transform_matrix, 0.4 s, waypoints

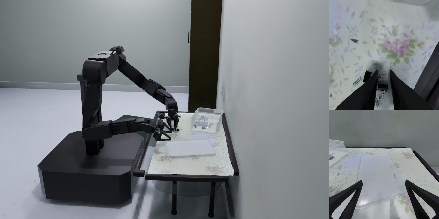R 438 -217 105, 93 1 -37, 2 -100 1, 99. L 433 59 21, 12 -29 -95, -92 -39 0, 28. Camera 598 -1754 828, -12 93 -34, 99 12 0
right matrix: 0.370 0.019 0.929 0.438 0.015 -1.000 0.015 -0.217 0.929 0.009 -0.370 0.105; gripper: 0.099
left matrix: 0.368 -0.923 0.116 0.433 -0.876 -0.386 -0.288 0.059 0.311 0.005 -0.951 0.021; gripper: 0.028

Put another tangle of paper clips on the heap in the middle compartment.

right matrix: 0.370 0.019 0.929 0.437 0.015 -1.000 0.015 -0.217 0.929 0.008 -0.370 0.102
left matrix: 0.371 -0.922 0.113 0.433 -0.878 -0.388 -0.282 0.063 0.303 0.006 -0.953 0.014
